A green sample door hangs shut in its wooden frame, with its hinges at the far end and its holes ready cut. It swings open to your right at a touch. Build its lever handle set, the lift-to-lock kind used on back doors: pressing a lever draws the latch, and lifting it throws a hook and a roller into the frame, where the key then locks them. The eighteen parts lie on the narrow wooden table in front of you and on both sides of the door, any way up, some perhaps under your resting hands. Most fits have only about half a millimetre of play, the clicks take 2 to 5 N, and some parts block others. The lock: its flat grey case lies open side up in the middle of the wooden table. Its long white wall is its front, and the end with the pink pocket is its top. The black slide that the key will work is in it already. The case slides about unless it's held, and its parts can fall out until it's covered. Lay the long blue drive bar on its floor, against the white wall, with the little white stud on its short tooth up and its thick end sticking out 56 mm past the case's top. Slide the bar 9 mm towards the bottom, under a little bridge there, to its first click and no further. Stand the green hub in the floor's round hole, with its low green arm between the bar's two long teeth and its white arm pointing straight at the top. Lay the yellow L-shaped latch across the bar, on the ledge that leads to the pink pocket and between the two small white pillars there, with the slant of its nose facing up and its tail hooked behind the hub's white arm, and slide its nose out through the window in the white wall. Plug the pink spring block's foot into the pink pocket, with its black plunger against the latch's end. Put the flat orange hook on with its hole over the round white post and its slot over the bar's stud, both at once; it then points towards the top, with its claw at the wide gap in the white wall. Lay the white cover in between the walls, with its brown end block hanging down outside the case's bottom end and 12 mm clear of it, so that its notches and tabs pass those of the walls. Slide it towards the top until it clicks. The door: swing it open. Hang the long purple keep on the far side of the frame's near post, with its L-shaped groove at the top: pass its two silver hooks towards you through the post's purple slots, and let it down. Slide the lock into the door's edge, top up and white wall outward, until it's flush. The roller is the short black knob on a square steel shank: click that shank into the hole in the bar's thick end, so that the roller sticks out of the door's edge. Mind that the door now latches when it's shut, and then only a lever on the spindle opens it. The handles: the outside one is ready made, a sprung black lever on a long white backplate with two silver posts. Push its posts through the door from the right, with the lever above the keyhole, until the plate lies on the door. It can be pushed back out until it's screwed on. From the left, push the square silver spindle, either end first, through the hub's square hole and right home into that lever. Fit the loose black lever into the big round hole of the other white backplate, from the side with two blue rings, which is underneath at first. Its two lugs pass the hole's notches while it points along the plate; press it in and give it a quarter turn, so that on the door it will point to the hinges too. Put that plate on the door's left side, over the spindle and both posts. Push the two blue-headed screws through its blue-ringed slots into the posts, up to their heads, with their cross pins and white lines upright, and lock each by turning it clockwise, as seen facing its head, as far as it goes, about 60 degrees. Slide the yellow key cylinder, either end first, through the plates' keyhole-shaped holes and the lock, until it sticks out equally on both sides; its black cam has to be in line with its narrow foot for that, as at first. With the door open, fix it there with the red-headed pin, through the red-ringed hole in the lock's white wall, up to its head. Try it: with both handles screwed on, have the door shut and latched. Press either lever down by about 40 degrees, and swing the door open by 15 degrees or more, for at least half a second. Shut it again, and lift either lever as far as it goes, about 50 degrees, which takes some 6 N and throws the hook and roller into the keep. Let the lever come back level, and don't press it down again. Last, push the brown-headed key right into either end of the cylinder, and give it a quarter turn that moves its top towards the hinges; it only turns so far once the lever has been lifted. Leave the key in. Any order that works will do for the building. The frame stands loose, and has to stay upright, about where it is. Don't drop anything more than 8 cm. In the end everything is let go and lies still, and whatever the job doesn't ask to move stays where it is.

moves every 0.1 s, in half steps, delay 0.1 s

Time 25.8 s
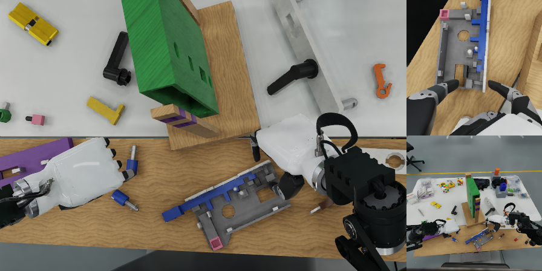C577 R481700255460586468453511587038e544640189 L418698249499600491587505548035e340613218

L435500534506498503500
L433500534506496501500
L433500534508496501500
L433500534506496501500
